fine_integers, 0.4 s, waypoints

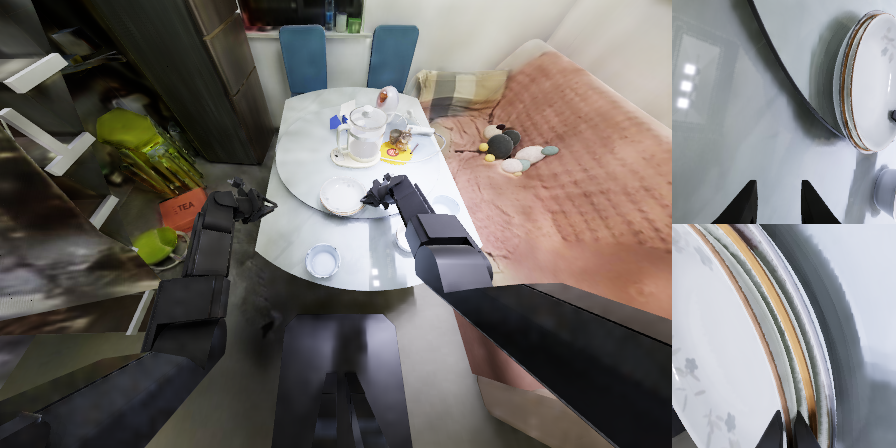R 661 -84 43, 23 65 -72, -30 -66 -69, 4. L 580 234 117, 47 -56 -68, 19 -69 70, 20. Base. Camera 218 25 636, 50 0 -87, -1 -100 0
66130,-8427,4312,-23314,4739,-1295,403,58035,23445,11737,23303,4697,4877,1951,0,0,0

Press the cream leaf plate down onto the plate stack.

66328,-8628,4512,-23331,4740,-1386,0,58051,23436,11797,23308,4679,4918,2032,0,0,3
